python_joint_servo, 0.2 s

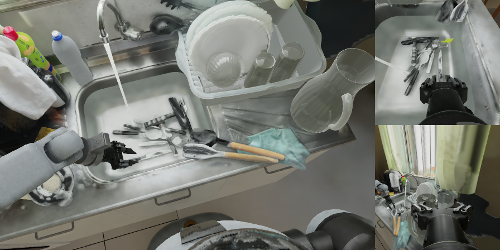R joints -129 35 120 88 55 -24 -79, 304 -578 453, 83 48 -27, 51 -86 2, 102. L joints 159 31 -85 -103 -45 16 32, 385 132 29, 2 -51 -86, -100 -2 0, 33. Camera 89 24 977, 36 -10 -93, -27 -96 0
right.servo_j([-2.245, 0.617, 2.094, 1.543, 0.955, -0.420, -1.379])
right.gripper.move(0.102)
left.servo_j([2.783, 0.545, -1.482, -1.797, -0.793, 0.280, 0.565])
left.gripper.move(0.033)

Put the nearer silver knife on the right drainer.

left.servo_j([2.776, 0.598, -1.424, -1.770, -0.822, 0.253, 0.517])
left.gripper.move(0.032)
